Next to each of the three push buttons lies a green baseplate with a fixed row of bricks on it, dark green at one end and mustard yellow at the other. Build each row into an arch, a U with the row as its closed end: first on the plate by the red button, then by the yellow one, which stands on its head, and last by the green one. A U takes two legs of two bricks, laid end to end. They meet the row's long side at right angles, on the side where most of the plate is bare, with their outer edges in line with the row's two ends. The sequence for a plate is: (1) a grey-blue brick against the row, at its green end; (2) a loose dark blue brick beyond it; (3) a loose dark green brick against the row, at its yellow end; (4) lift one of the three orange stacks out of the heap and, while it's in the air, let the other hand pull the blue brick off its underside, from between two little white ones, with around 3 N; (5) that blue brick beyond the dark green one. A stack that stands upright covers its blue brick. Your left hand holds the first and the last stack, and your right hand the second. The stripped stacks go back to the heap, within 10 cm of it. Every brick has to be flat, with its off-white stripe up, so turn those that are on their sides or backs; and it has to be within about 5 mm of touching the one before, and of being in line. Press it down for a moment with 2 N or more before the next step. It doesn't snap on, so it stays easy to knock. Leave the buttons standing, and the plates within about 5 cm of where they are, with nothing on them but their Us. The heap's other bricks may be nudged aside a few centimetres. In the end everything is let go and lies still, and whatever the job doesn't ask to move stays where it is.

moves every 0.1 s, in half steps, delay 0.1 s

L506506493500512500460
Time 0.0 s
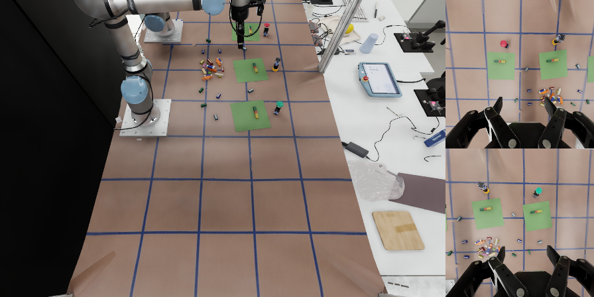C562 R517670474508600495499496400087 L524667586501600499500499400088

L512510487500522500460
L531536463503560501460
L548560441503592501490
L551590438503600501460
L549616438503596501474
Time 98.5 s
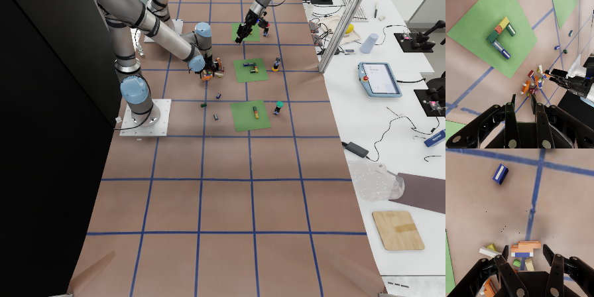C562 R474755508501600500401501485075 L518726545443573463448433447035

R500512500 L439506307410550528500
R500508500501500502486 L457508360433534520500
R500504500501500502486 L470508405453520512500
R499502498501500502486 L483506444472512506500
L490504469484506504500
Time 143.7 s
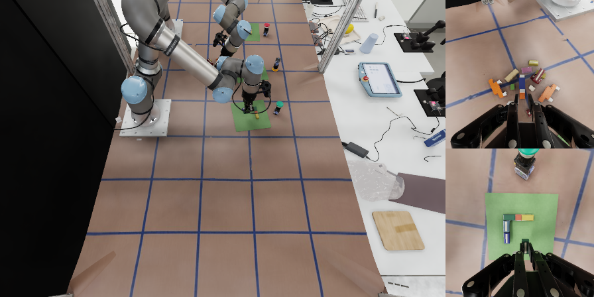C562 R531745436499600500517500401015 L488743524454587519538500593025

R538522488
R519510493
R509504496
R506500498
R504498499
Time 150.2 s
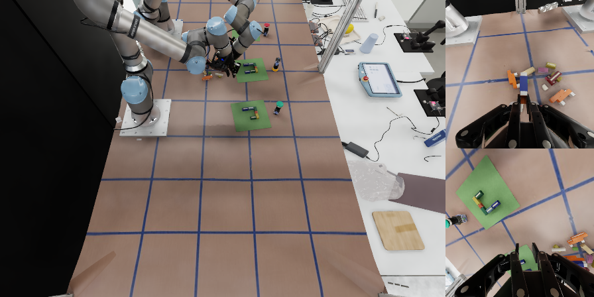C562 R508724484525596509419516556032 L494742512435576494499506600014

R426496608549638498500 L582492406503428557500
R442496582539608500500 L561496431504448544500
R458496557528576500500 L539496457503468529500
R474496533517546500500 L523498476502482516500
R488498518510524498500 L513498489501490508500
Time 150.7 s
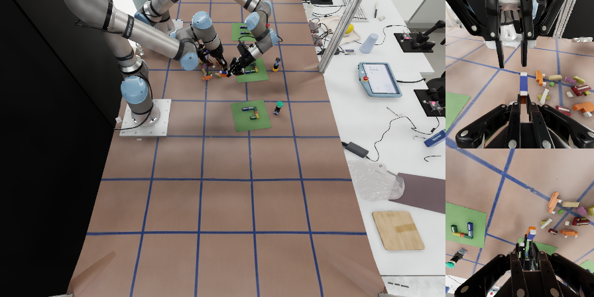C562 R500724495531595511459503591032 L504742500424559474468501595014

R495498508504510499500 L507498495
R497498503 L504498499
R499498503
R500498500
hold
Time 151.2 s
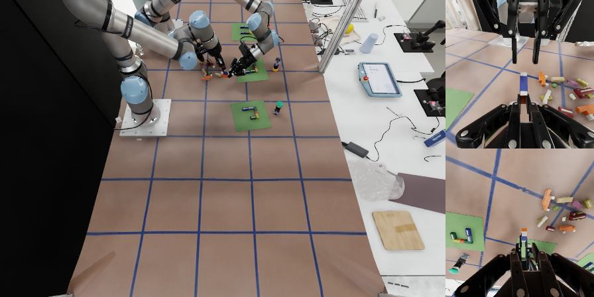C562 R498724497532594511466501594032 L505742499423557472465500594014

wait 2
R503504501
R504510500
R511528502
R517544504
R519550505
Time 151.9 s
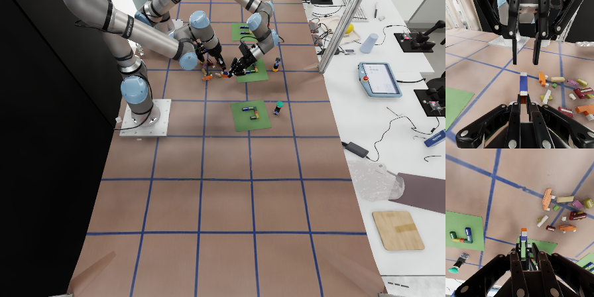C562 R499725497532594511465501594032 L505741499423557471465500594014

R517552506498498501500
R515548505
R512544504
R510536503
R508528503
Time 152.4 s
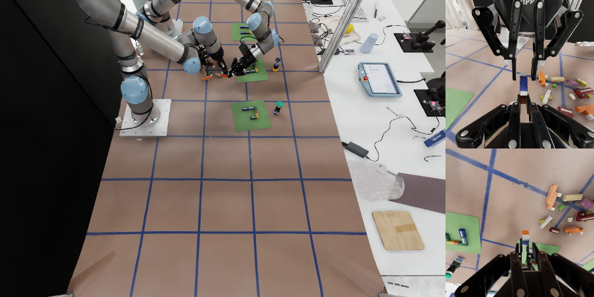C562 R502732498532594511465501594032 L505742499423557471465500594014

R505518502
R503512501
R501508502500500500482
R500506500500500500482
R500504500500500500482
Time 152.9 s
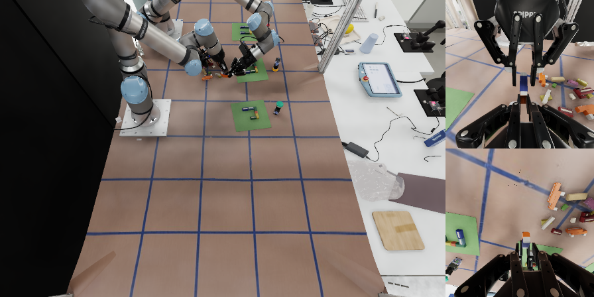C562 R502734498532594511465501594032 L505742499423557471465500594014

hold
R500500500
R501498502
R503492503
R506484504
R508480503
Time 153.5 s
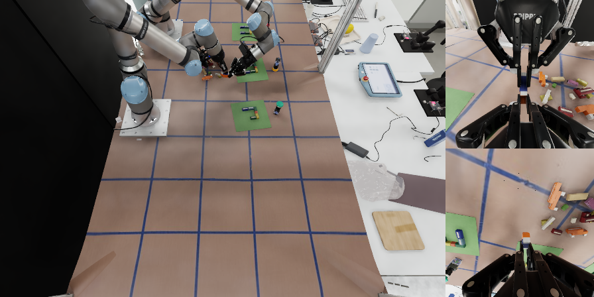C562 R502734498532594511465502594015 L505742499423557471465500594014

R510476505
R510470503
R510464503
R507456502
R505448502
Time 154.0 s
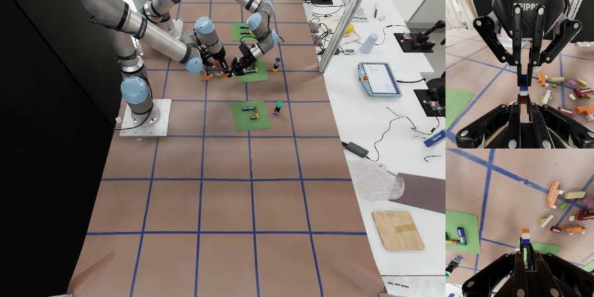C562 R504731499532594511465501594015 L505741499423557471465500594014

R503454503
R503462501
R503472501
R503482501
R503488501
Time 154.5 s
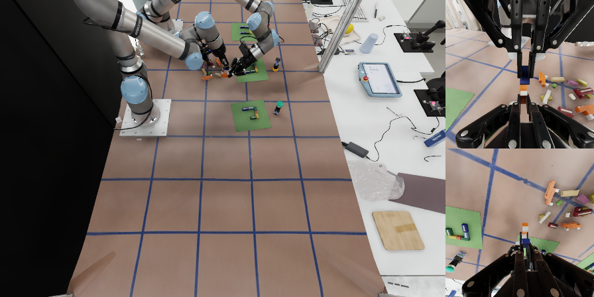C562 R504726499532594511465501594015 L505741499423557471465500594014

R501492502
R500492500
R500494500
R500496500
hold
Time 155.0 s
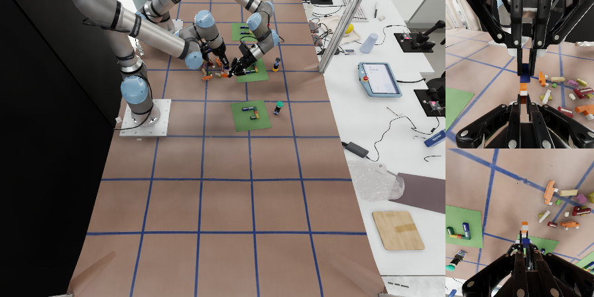C562 R504725499532594511465501594015 L505741499423557471465500594014

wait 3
R501502491503506503500 L495500504500504496500
R502502484508510505500 L491500510499508492500
R502508444526536518500 L469500537497526475500
R502516405543558528500 L451498562495544459500
R502536356563590547500 L424500593496572444500
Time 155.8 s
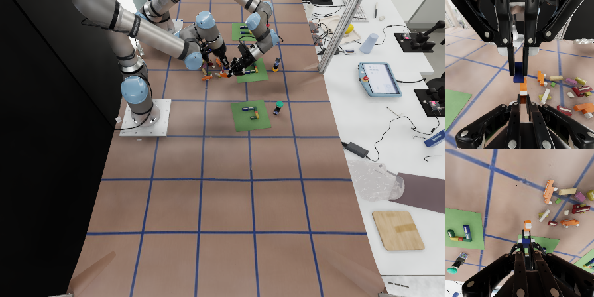C562 R504725495529595514473494596015 L503742502425562476471502596014

R503552319575612561500 L406504618498592432500
R505566295581628576500 L402522623501602435500
R505576279581638589500 L402536623505604440500
R505582273577640601500 L424552598507584457500
R505584269575640611500 L444560573507562469500
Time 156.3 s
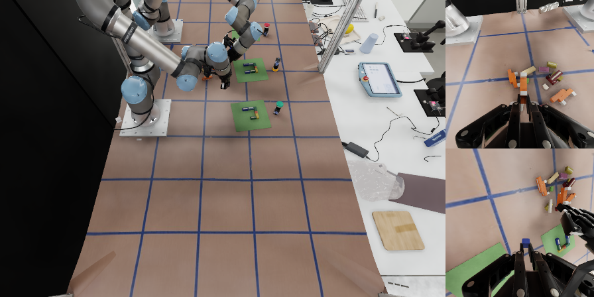C562 R505734466510592538540461583015 L489745519444583508520504598014

R505586273564632617500 L466554545505538481500
R504586278559624621500 L482546526503522490500
R504580314547600606500 L492536514502512495500
R502576349536578589500 L496528506501506497500
R500560399524550562500 L497522503
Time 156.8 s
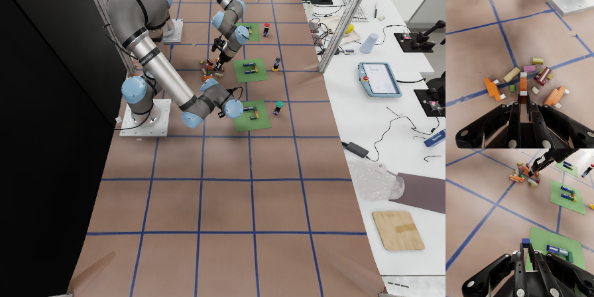C562 R506746437494578562593482532015 L485752524453587518536500593014

R498544439514530537500 L499518503
R498532467508516521500 L499512503
R498524484504508511500 L498508501
R499518492502504506500 L498504501500500500513
R499514496 L498502501500500500513
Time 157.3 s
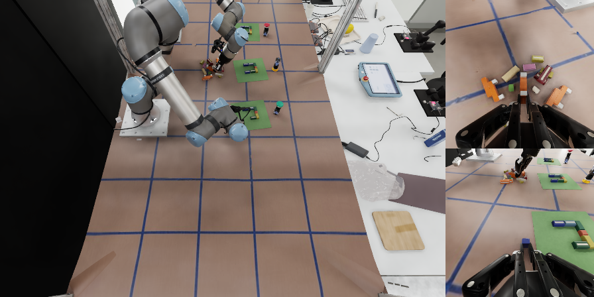C562 R506753427489571570599500515015 L485754524454587518536500593014

R499510498 L498502501500500500513
R499506498 L500502500500500500513
R499504498500500500521 L500490500
R499504498500500500521 L500478500
R500502500500500500521 L500450500
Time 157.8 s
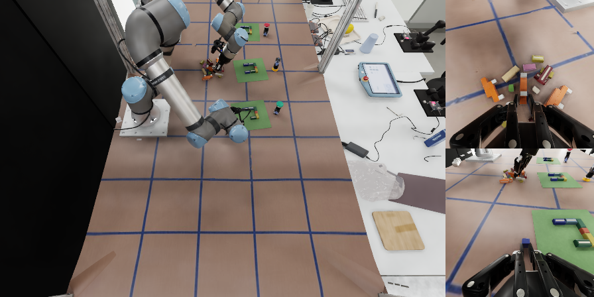C562 R506753427489571570599500515015 L485754524453587519536500593027

R500500500500500500521 L502424499
R499478503489500498509 L504418499
R499456503477500496500 L502424499
R500448504452500493500 L502444499
R498444507430500491500 L502462499
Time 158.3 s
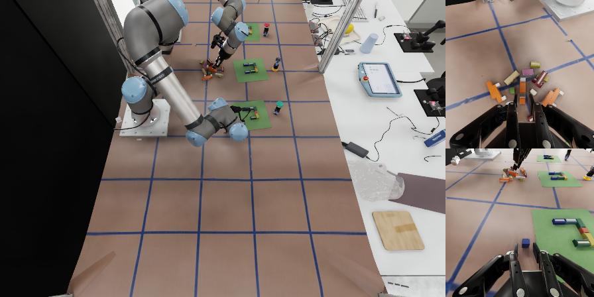C562 R506751426490575566599501515036 L485745524453586519536499593027

R499458509411500487500 L502478499
R499470509400500485500 L502486499
R501482508399500483500 L502492499
R501486508404500483500 L502496499
R503490507424502486500
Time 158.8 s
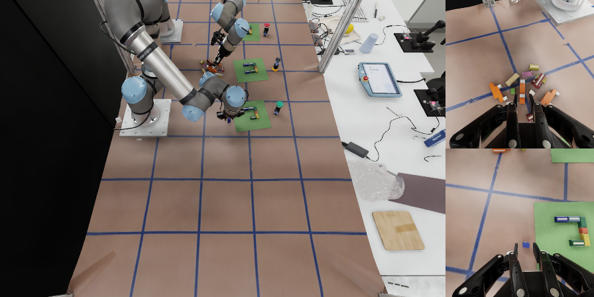C562 R506747428494597524599502515036 L485742524454587519536500593027

R502490506444502489500
R501492504467502491500
R501494504481500495500
R501496502490500497500
R501496502
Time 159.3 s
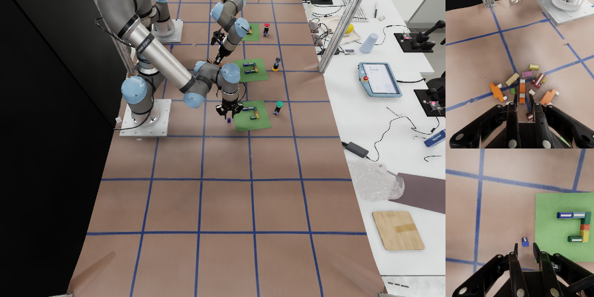C562 R506746428499600502599501514036 L485741524454587518536500593027

hold
hold
hold
hold
hold
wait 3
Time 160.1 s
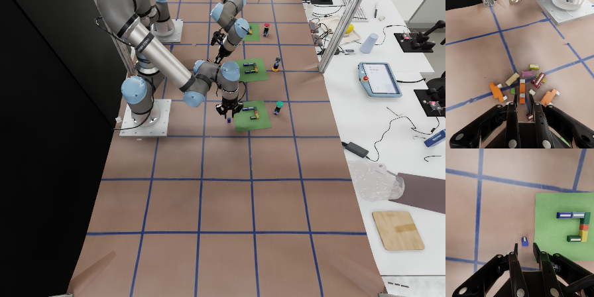C562 R506746428499600500599501514036 L485742524454587518536500593027

R500500500497500499500
R500500500493500498500
R501500502471500496500
R500500504452500493500
R500502506427500489500
R498506507409502486500
R499516509397502484500
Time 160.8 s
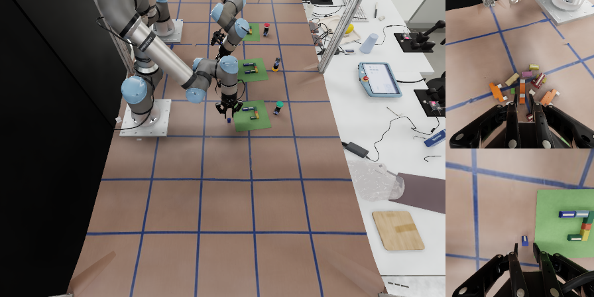C562 R506746428501598482599501514036 L485742524454587519536500593027

R500524511395502483500
R502534510408500484500
R502542510424500486500
R501538508449498490500
R500534506467498493500
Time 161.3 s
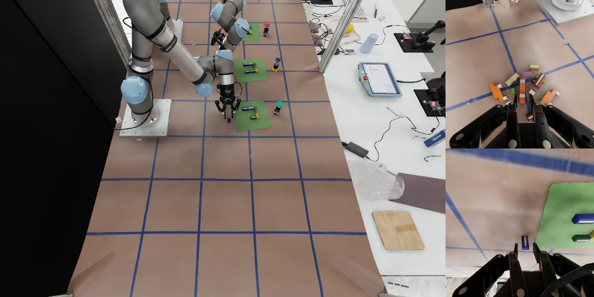C562 R506751430507576436599501513036 L485742524454587519536500593027

R501522504481500496500
R501514502490500497500
R501508502496500500478
R501504502497500499478
R501502502500500500478
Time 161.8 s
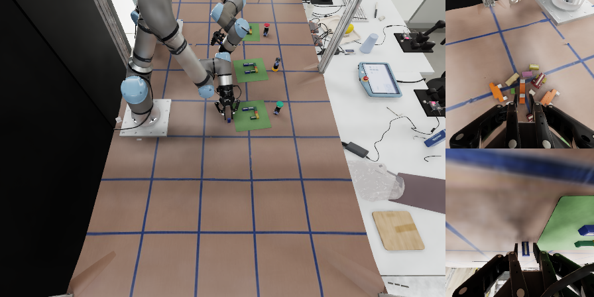C562 R506754430509571430599500513036 L485742524454587519536500593027

hold
R500482500501498502492
R502464499501496502500
R504442500502476516500
R511424500504458528500
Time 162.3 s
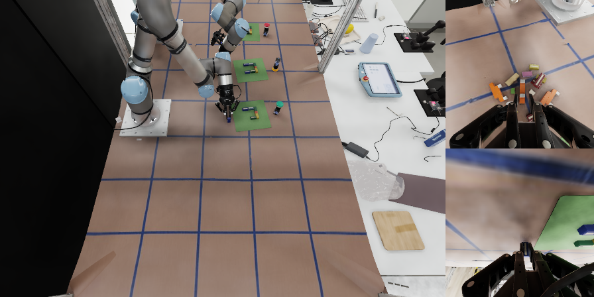C562 R506751430509571430599501514015 L485742524454587519536500593027

R517436500504426550500
R522454500506400566500
R527472503503378576500
R529484502501364581500
R531490503494352579500
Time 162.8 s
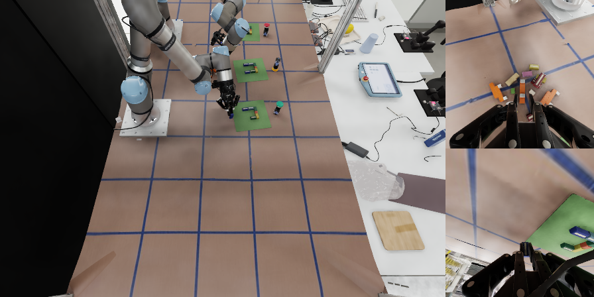C562 R509744430517577438579527555015 L485742524454587518536500593027

R533494502492342578500
R536496503484332577500
R537496503479324574500
R537496503474314572500
R540496504466306569500
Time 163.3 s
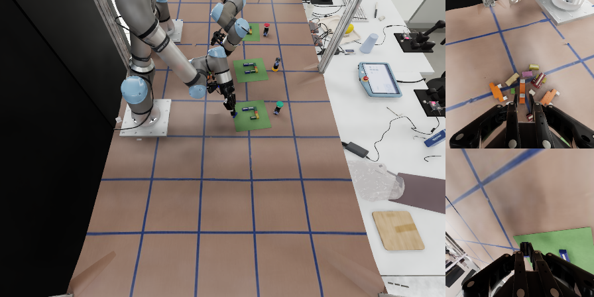C562 R513744431527582450518547587015 L485742524454587518536500593027

R542496503461298564500
R542496503454290558500
R545496504445284553500
R545494504439278547500
R546494504430272540500
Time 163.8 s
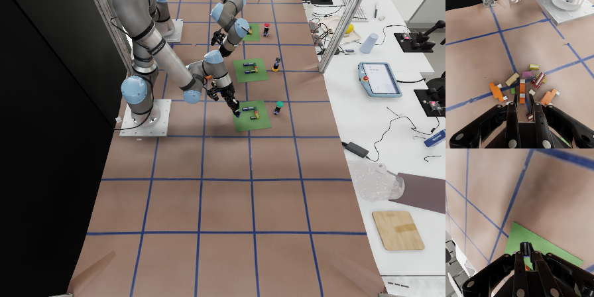C562 R517744431538585464447552567015 L485742524454587518536500593027

R547494505423266534500
R549494505413262525500
R549494505406258517500
R551494504397256510500
R551494504389252502500
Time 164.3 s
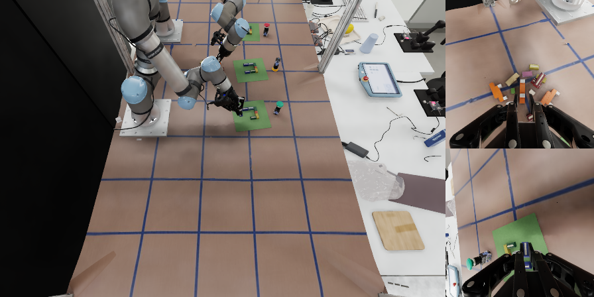C562 R522744432549584479414551500015 L485742524454587518536500593027

R551494504379252491500
R553494503371250483500
R551502504368260476500
R548512503367268467500
R542518503380296467500
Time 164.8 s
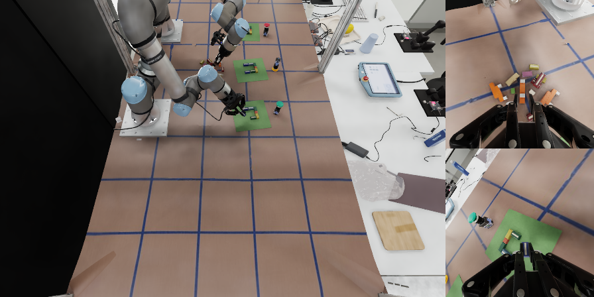C562 R526744432560580494442539429015 L485742524454587518536500593027

R536524503395326467500
R529522502413358469500
R520518501432392475500
R513514501452424480500
R506508500470454488500
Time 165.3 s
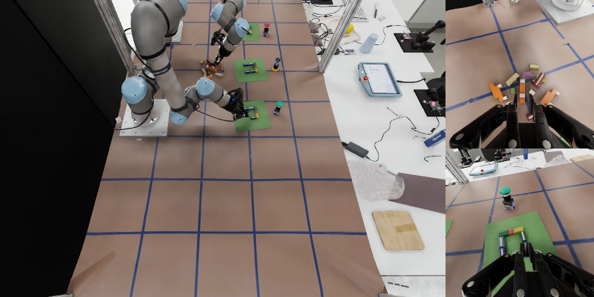C562 R530747433569572508504508400015 L485742524454587518536500593027

R502504499484476493500
R500502500492488497500
R500500500495494498500
hold
hold
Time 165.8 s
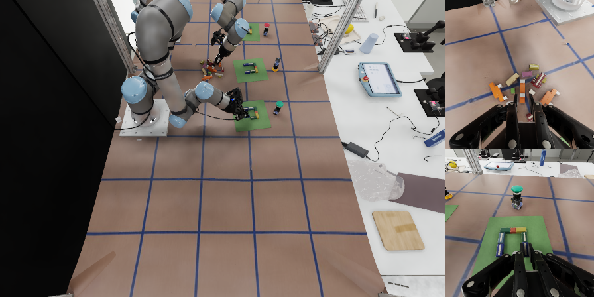C562 R531748433570571510515500401015 L485742524454587518536500593027

hold
hold
R500504500
R502510499
R504520500
R504530500
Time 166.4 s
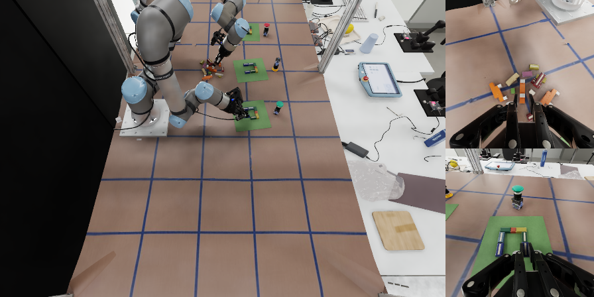C562 R531748433570571510515500401015 L485742524454587518536500593027

R506530500
R507526502
R507520502
R507514502
R506510500
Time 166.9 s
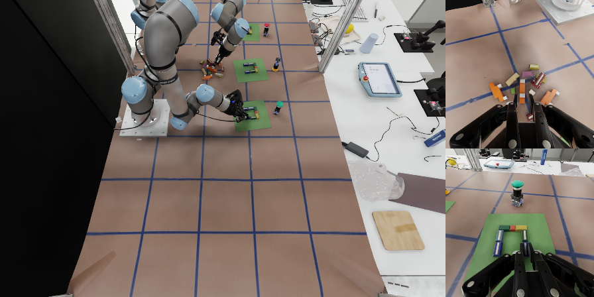C562 R531752433570571510515500401015 L485742524454587518536500593027

R504508500
R503508501
R503510501
R500508500
R500510500
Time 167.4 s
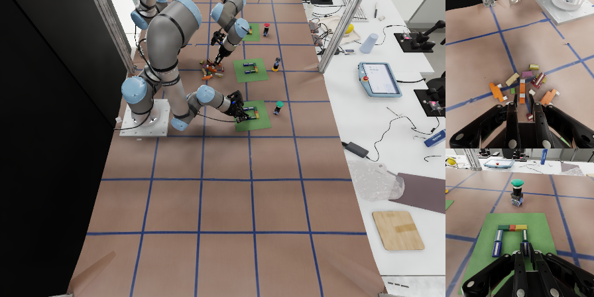C562 R532753433570571510515499401015 L485742524454587518536500593027

R498508501
R498508501
R498506501
R498506501
R498506501
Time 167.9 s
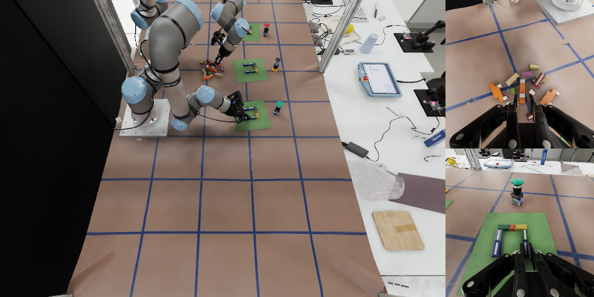C562 R532754433570570510515499401015 L485742524454587518536500593027

R498506501
R498504501
R498504501
R498504501
R498504501
R498504501
R498504501
R498504501
R498504501
R498504501
R498502501503502501512
R498502501503502501512
R498498501503502501512
R498496501501500502512
R500476500501500504500
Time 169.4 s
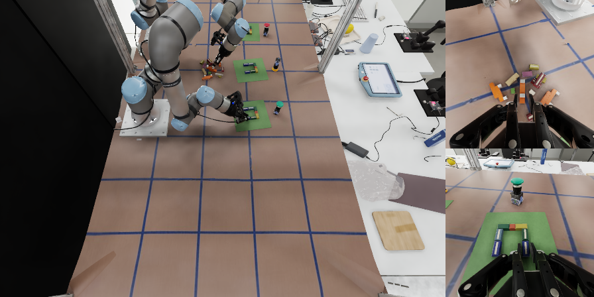C562 R532754433570571510514500401027 L485742524454587518536500593027

R502456499500500506500
R500424500497500520500
R499398498494500534500
R498382501491500555533
R496398501492500550533
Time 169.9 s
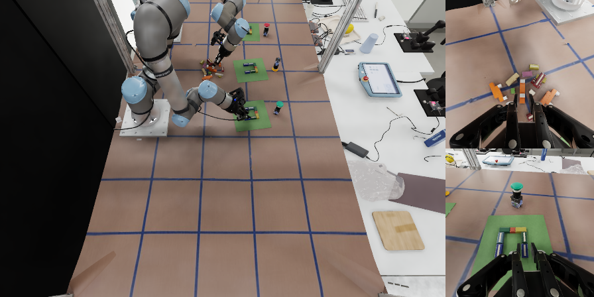C562 R532745432563577509514500401027 L485742524454587518536500593027

R493388503490500564533
R491384504489500577533
R488378502487500589519
R488390502487500589500
R486404503487500589500
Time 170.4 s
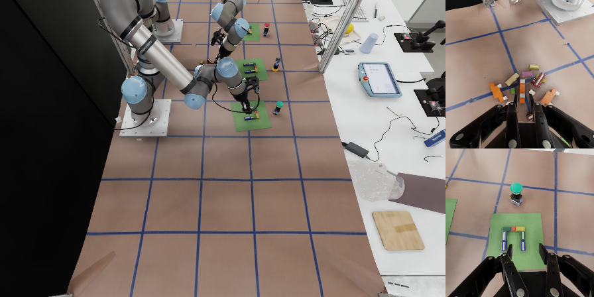C562 R532731432531595505514501401060 L485742524454587518536500593027

R488426502489500571500
R488452502492500552500
R493470503495500532500
R496484501496500517500
R498492501497500508500
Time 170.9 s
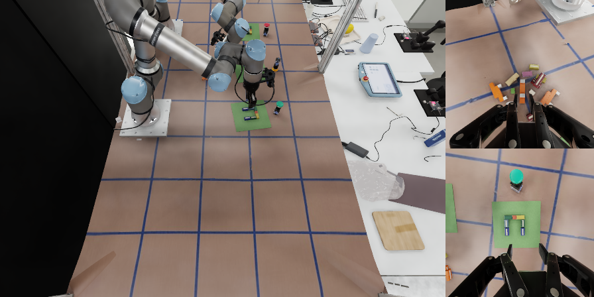C562 R530722432501600501514501401060 L485742524454587518536500593027

R498496501
R501498502
R501498502
hold
hold
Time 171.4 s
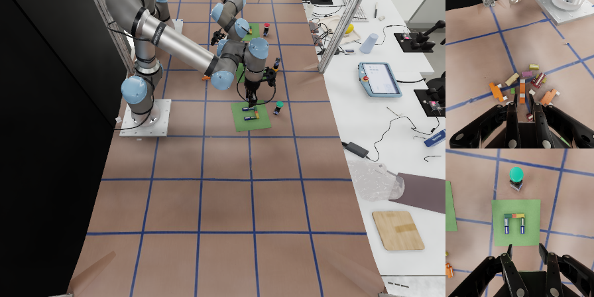C562 R530722433500600500514500401060 L485742524454587518536500593027

hold
hold
hold
hold
hold
